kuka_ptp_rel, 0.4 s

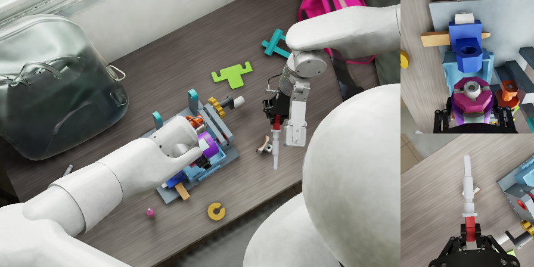R joints 82 51 -118 -104 -7 -7 54, 309 -168 118, -11 17 -98, 51 86 10, 14. L joints -76 30 114 -99 124 -45 10, 343 30 103, 8 -27 -96, 100 5 7, 60. Camera 52 198 1220, 27 -16 -95, -51 -86 0

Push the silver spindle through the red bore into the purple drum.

R: PTP_REL {A1 -3.18, A2 1.89, A3 2.44, A4 6.28, A5 10.47, A6 2.49, A7 -2.41}
R: GRIP(0.0)
L: GRIP(18.9)
